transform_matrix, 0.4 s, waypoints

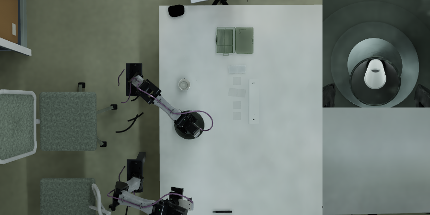R 272 -358 309, 47 0 -88, -3 -100 -1, 90. L 330 26 99, 24 -20 -95, -65 -76 -1, 66. Camera 173 176 1987, -1 -2 -100, 100 0 -1
right matrix: 0.882 -0.025 0.471 0.272 -0.028 -1.000 0.000 -0.358 0.471 -0.014 -0.882 0.309; gripper: 0.090
left matrix: 0.718 -0.652 0.244 0.330 -0.620 -0.758 -0.202 0.026 0.317 -0.007 -0.948 0.099; gripper: 0.066

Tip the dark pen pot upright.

left matrix: 0.718 -0.651 0.245 0.331 -0.619 -0.759 -0.202 0.025 0.317 -0.006 -0.948 0.090; gripper: 0.067
